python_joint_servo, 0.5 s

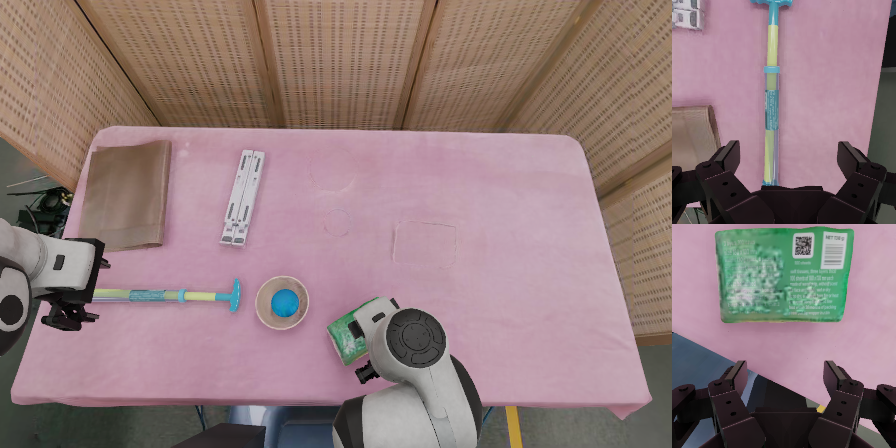R joints 16 -18 15 -171 8 149 -55, 265 -113 111, -6 -4 -100, 54 -84 0, 67. L joints 6 -22 21 -154 10 132 59, 348 425 220, 0 0 -100, -100 -7 0, 85. Camera 243 -2 879, 37 1 -93, 6 -100 2
right.servo_j([0.279, -0.317, 0.255, -2.980, 0.136, 2.597, -0.968])
right.gripper.move(0.067)
left.servo_j([0.109, -0.387, 0.368, -2.682, 0.183, 2.309, 1.036])
left.gripper.move(0.085)

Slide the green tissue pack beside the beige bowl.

right.servo_j([0.208, 0.019, 0.274, -2.948, -0.050, 2.893, -0.837])
